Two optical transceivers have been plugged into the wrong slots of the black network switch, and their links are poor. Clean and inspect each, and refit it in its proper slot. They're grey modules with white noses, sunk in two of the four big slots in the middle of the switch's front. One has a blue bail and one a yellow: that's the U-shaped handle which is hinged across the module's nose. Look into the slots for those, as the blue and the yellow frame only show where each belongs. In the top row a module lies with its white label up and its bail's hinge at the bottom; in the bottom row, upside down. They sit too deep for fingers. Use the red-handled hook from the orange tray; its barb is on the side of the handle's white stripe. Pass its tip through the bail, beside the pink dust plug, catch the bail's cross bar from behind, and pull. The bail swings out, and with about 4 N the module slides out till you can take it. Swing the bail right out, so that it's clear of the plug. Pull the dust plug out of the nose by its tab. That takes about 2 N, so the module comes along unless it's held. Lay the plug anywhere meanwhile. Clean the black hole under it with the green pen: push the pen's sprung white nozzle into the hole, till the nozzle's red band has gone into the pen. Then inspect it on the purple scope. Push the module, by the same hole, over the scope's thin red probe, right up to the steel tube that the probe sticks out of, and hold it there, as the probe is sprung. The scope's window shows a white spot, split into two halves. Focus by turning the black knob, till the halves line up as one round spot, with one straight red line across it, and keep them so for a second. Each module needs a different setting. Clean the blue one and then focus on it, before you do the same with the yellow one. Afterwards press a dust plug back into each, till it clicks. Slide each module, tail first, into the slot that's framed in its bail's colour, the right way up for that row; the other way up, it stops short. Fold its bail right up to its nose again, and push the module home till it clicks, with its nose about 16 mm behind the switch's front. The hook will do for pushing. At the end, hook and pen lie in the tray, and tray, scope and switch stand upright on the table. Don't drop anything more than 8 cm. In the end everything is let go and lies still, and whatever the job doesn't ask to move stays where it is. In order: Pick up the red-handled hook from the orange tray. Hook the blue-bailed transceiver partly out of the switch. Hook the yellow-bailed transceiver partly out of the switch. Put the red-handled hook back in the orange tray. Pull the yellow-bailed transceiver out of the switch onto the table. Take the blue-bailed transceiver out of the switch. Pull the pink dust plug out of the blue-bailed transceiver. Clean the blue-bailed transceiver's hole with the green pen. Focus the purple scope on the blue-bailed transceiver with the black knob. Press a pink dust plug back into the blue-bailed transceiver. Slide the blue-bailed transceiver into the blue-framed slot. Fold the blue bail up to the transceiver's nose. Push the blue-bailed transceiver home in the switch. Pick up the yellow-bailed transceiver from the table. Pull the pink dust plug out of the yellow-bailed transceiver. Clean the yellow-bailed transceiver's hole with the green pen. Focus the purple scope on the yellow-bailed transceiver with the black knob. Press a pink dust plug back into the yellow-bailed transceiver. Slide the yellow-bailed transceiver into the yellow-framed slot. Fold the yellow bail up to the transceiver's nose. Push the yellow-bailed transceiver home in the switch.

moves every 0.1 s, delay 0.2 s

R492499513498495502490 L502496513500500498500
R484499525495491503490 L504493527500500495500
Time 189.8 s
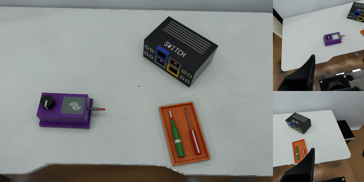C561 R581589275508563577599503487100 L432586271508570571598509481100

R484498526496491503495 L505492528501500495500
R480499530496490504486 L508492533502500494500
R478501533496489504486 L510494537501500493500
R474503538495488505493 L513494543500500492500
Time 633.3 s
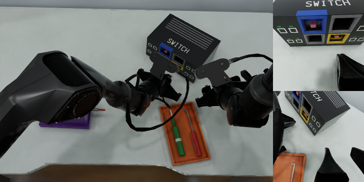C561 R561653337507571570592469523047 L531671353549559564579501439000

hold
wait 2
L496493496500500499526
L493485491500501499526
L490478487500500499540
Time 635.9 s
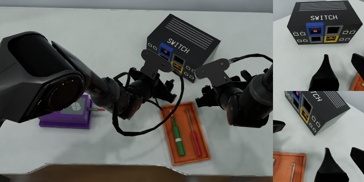C561 R561653337507571570592469523047 L525659346550559564579500438050

done
